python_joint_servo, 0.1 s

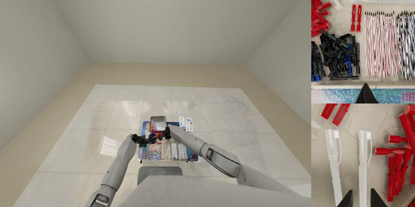R joints -25 -19 66 57 42 -6 56, 448 -57 27, -6 9 -99, 86 51 -1, 18. L joints -10 17 -14 -81 -41 -2 65, 369 135 94, 1 -54 -84, -100 -2 0, 0. Torso joints -275. Base. Camera 158 59 1029, 60 0 -80, 0 -100 0
right.servo_j([-0.434, -0.327, 1.153, 0.990, 0.740, -0.097, 0.970])
right.gripper.move(0.018)
left.servo_j([-0.166, 0.289, -0.245, -1.414, -0.723, -0.033, 1.128])
left.gripper.move(0.000)
torso.move(-0.275)
base.move(0.000, 0.000, 0.000)

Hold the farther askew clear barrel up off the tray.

right.servo_j([-0.434, -0.326, 1.153, 0.986, 0.741, -0.096, 0.967])
right.gripper.move(0.019)
